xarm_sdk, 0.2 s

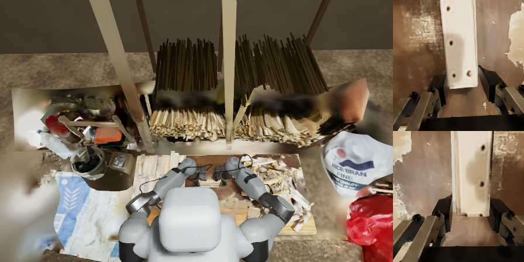R 434 -158 30, 1 17 -99, 100 -1 0, 40. L 432 -14 31, -1 -17 -99, -100 1 1, 39. Camera -95 -33 1542, 54 2 -84, 0 -100 -3
right.set_servo_cartesian([433.7, -157.7, 30.2, 179.8, -9.8, 89.2])
right.set_gripper_position(335)
left.set_servo_cartesian([432.2, -13.8, 30.6, 179.6, -9.7, -90.5])
left.set_gripper_position(333)

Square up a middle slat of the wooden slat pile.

right.set_servo_cartesian([434.1, -156.0, 39.9, 179.8, -10.0, 89.3])
right.set_gripper_position(338)
left.set_servo_cartesian([432.8, -14.8, 40.2, 179.8, -9.7, -90.7])
left.set_gripper_position(336)
